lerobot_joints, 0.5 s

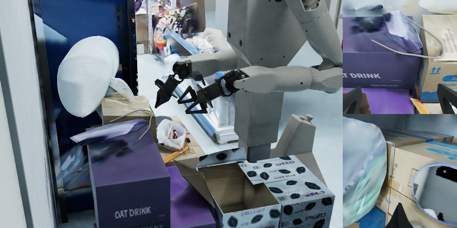R joints 21 4 2 106 -83 -6 -48, 444 -166 86, 59 4 -80, -79 -13 -59, 0. L joints -31 4 4 -126 3 27 1, 442 259 277, 93 2 -37, 1 -100 -3, 89. Camera 910 1718 998, -25 -86 -44, -96 28 0
{"right_j1.pos": 21.0, "right_j2.pos": 4.0, "right_j3.pos": 2.2, "right_j4.pos": 106.3, "right_j5.pos": -82.6, "right_j6.pos": -6.5, "right_j7.pos": -48.4, "right_grip.pos": 0, "left_j1.pos": -31.1, "left_j2.pos": 4.0, "left_j3.pos": 3.7, "left_j4.pos": -126.4, "left_j5.pos": 3.3, "left_j6.pos": 27.1, "left_j7.pos": 0.7, "left_grip.pos": 99}

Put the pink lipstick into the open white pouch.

{"right_j1.pos": 20.2, "right_j2.pos": 1.3, "right_j3.pos": 3.5, "right_j4.pos": 104.9, "right_j5.pos": -87.4, "right_j6.pos": -3.0, "right_j7.pos": -49.3, "right_grip.pos": 0, "left_j1.pos": -31.1, "left_j2.pos": 4.0, "left_j3.pos": 3.7, "left_j4.pos": -126.4, "left_j5.pos": 3.3, "left_j6.pos": 27.1, "left_j7.pos": 0.7, "left_grip.pos": 99}
